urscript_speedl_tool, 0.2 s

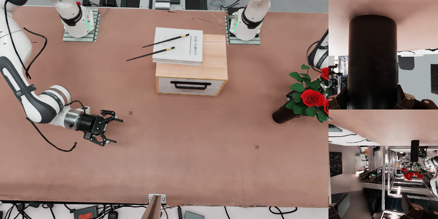R -184 822 180, 97 3 -24, 24 0 97, 89. L 643 934 311, -77 17 -61, 62 0 -78, 79. Camera 1045, 0 95 32, 100 -1 0

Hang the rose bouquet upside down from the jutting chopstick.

speedl(in_tool([-0.010, 0.008, 0.094, 0.02, 0.00, 0.00]), a=5) # right
rq_move(0) # right
speedl(in_tool([-0.098, -0.001, -0.001, 0.00, 0.00, 0.00]), a=5) # left
rq_move(143) # left
